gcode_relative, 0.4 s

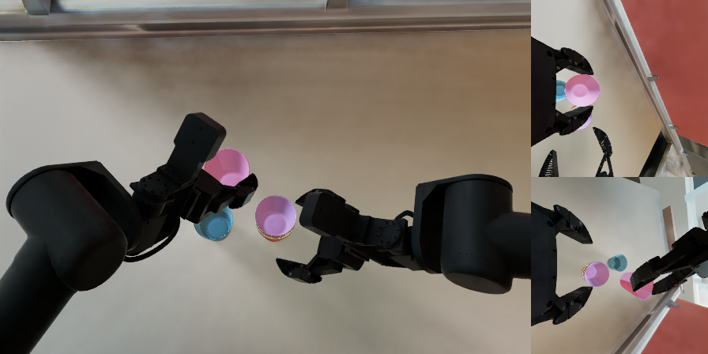R 311 -5 156, 23 60 -77, 94 -35 1, 98. L 412 91 219, 50 -40 -77, -61 -79 1, 75. Camera 161 40 971, 29 -1 -96, -3 -100 0

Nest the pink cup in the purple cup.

T1 G91 G1 X-19.6 Y-50.0 Z-0.2 A0.2 B0.0 C-8.2 S98.3
T2 G91 G1 X-33.6 Y-44.2 Z0.1 A-0.1 B0.1 C-8.0 S33.7
